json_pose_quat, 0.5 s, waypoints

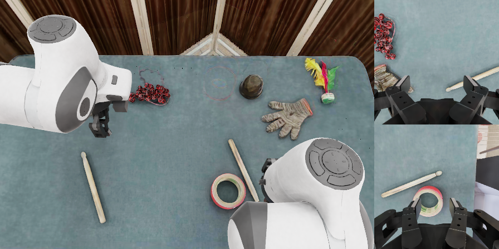R 318 -204 209, 2 -2 -100, -100 -4 -2, 46. L 485 205 220, 0 1 -100, -100 -5 0, 85. Camera 218 -18 852, 38 2 -92, 8 -100 1
{"right": {"position": [0.318, -0.204, 0.209], "rotation": [0.002, 0.721, -0.693, 0.015], "gripper": 0.046}, "left": {"position": [0.485, 0.205, 0.220], "rotation": [0.003, -0.725, 0.689, 0.001], "gripper": 0.085}}

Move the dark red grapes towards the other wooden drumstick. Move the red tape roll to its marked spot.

{"right": {"position": [0.305, -0.150, 0.106], "rotation": [0.002, 0.715, -0.699, 0.003]}, "left": {"position": [0.646, 0.149, 0.129], "rotation": [0.001, -0.747, 0.665, 0.003]}}
